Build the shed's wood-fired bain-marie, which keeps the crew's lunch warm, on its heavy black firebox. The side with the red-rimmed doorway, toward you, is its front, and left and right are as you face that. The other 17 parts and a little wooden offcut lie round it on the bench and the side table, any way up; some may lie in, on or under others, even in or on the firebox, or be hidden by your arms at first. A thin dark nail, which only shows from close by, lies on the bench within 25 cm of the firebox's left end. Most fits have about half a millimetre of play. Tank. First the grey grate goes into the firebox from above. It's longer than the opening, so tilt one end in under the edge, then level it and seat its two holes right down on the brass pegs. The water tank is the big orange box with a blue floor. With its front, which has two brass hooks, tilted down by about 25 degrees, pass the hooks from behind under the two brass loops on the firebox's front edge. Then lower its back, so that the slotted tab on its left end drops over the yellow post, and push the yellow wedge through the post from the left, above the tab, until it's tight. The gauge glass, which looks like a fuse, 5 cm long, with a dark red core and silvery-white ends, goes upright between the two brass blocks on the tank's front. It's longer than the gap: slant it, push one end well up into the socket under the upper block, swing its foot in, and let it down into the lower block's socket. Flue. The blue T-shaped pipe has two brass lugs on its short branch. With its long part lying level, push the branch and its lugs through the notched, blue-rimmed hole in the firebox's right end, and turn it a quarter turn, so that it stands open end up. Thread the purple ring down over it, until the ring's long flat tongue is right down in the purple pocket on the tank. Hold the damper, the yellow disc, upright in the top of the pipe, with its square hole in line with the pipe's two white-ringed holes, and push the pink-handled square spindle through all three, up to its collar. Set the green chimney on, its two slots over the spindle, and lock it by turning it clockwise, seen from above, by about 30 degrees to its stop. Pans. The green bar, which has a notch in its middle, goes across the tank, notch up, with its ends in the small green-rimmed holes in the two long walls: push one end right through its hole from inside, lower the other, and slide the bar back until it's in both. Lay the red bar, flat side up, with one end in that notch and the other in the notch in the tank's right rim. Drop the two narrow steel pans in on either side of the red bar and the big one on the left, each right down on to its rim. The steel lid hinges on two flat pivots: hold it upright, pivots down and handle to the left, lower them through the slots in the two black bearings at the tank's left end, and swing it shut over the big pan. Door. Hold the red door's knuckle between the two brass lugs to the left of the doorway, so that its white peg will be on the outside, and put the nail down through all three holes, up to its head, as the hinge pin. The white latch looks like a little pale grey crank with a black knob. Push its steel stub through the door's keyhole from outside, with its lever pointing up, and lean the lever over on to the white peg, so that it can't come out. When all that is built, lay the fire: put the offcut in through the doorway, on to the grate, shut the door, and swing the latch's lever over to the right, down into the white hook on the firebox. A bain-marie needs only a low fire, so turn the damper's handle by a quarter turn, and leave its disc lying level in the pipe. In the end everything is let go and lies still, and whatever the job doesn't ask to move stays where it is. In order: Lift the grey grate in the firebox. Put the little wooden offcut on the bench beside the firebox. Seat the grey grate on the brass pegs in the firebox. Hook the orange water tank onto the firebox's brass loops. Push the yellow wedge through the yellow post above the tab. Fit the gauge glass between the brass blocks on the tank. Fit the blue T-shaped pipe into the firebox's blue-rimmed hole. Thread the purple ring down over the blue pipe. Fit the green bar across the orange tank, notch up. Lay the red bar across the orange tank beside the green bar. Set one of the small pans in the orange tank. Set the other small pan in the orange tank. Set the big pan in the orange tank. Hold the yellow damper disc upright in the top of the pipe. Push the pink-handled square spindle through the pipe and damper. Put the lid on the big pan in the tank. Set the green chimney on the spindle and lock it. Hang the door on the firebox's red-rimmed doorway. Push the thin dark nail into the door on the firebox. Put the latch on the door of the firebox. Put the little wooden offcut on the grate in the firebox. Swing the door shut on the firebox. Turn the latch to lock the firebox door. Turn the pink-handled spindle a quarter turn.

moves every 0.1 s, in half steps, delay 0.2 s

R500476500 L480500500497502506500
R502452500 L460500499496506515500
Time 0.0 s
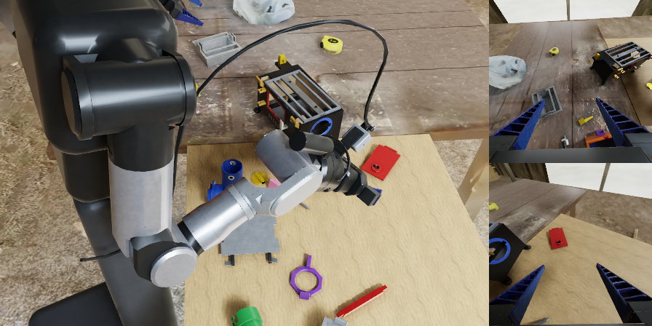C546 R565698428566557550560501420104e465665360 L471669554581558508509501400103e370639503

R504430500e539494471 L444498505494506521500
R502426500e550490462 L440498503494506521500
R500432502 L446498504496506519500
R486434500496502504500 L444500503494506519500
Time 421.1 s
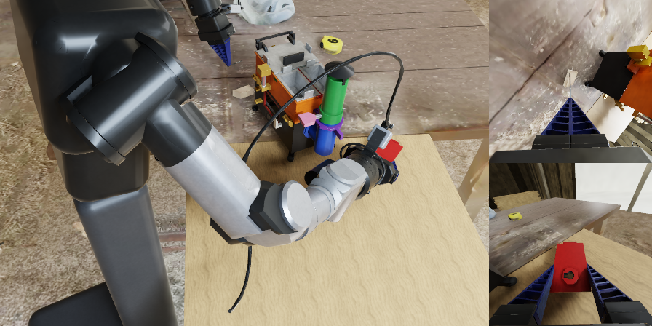C546 R585715460554536576580507440062e508651366 L490699536539589477571455446002e413596540

L506478481475474493499
L508480481475474493499
L508480479475474493499
L508482479475474495499
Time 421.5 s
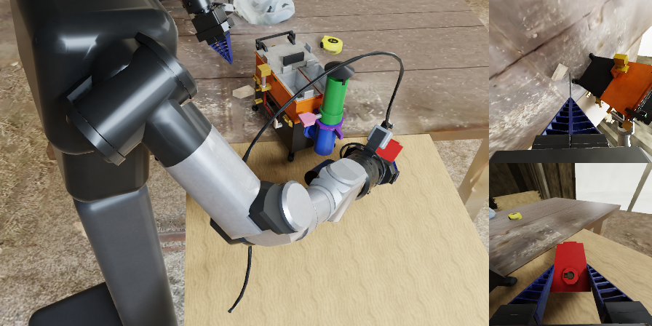C546 R585715460554536576580507440062e508651366 L491695532547583471577445468002e410596539

L507482477475474495499
R482494486503498506490 L507482477475474493499
R462488470508496513490 L506484479475474493499
R451484459508494515490 L504488481477478495499
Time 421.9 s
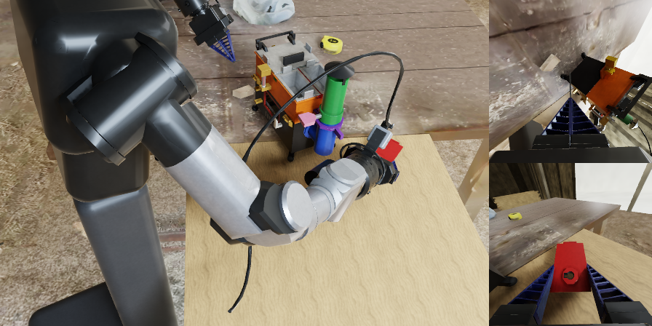C546 R585714460553536577580508441062e508650364 L493690527559573466577437498002e405596539

R445480460510492517490 L504488483479480494499e473516495
R449480464510492517490 L504488485483482496499e473518495
R451482463510494517490 L506490485483484496499
R447480462510494517490 L506490483483484494499
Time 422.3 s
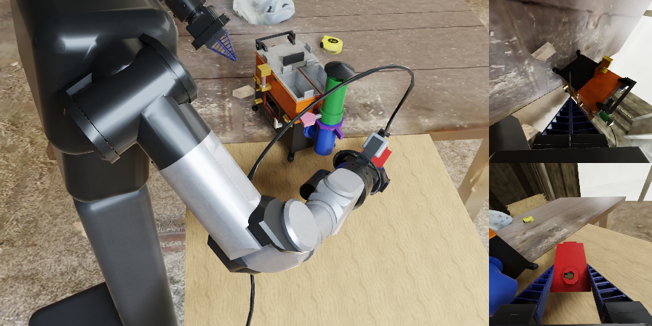C546 R575711452546537581581521445062e507647351 L494687524568565466573435521002e400597538

R445478458510494519490 L506492483483484496499
R469486473505496511490 L503496488490490497499
R469486473507496509490 L505494489490490497499e477522493
R454480465510494515490 L507492487485484496499e471528489
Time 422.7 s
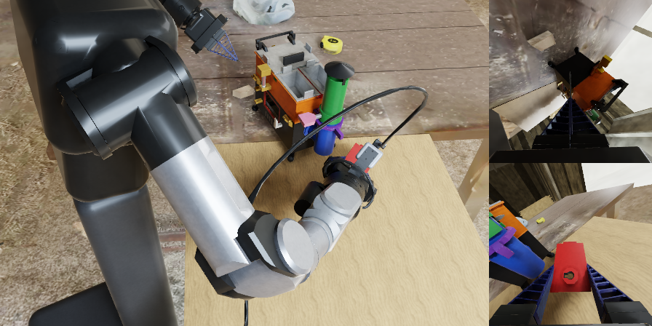C546 R565707444537537585579535450062e504643339 L495685521573559467568436536002e396600537

R448482454510494519490e480474452 L506488485483482494499
R471486473505496511490 L501494490490490497499
R467488476505496511490 L503494490490490497499
R450480470510494517490 L507490487485484496499
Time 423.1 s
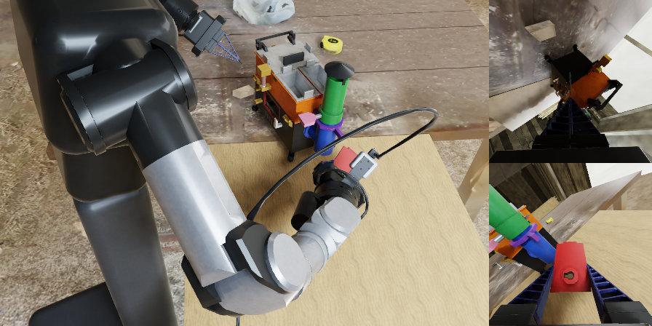C546 R556704438531534589577546456062e501640332 L496684519578555469563439548002e392603536

R443482460510492519490 L506490483481482494499
R469488477505496511490 L505494491487490495499
R464494498506496513490 L503494492488490497499
R443490513510494519490 L507492489485484496499
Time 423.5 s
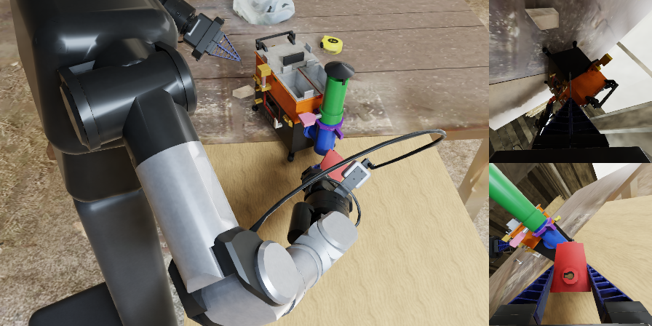C546 R546701432522532592573557462062e498636326 L497682516582549472555442560002e387608533

R433494514511492521490 L506492485483482496499e467542474
R436496522511494521490 L504492485481482496499e466542472
R437500530509496521490 L507490489483482494499
R434500534511496521490 L505494487483482494499
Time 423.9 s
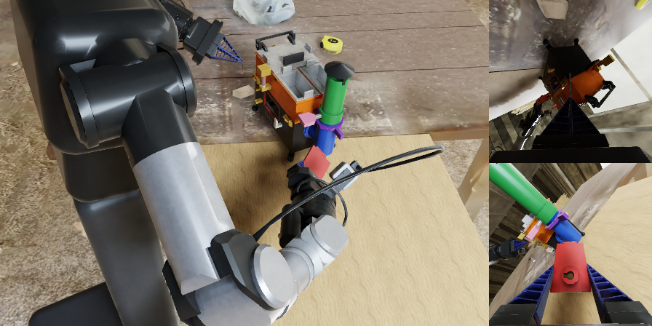C546 R535699434515528595566569469062e496636324 L498681514586545476547449572002e382614529

R460500521508496513490 L503494492489490495499
R463500525506498513490 L503496492490490497499
R456502535508500517490 L507494489485484496499
R441500545511498521490 L506494483481482494499e477544460
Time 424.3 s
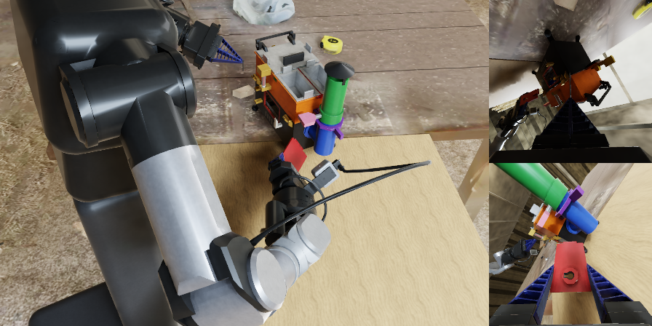C546 R524699440509524597557578476062e493639326 L499680512590540481537455581002e378620524

R467502524506498513490 L503496492490490497499
R471504528505500511490 L503496494492488497499
R463504543508502517490 L505496491485484496499
R450504552511500521490 L504496485481484494499
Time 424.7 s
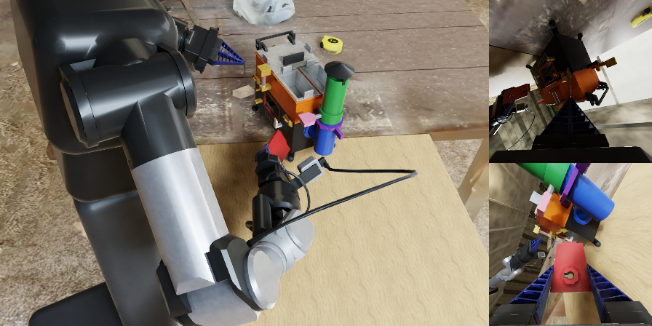C546 R515699447506519598548586481062e491644329 L500680510592536487528462588002e375626519

R473504531505500511490 L503496494490490497499
R478504535505502511490 L503498492490488497499
R474506551508506517490 L505498489485484496499
R463506563511506523490 L504498485481482496499
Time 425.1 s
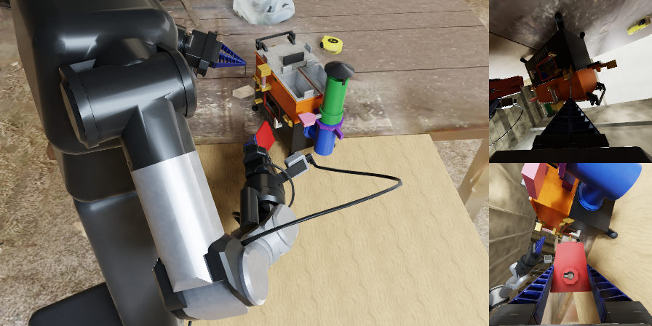C546 R507699455504514599538591486062e488649335 L501679508594533493518470594002e372632513

R480506535506502513490 L503500492490490497499
R484506536504504514490 L505500489490490497499
R480506553506506519490 L507500489485484496499
R469502566511506523490 L506500483481482494499
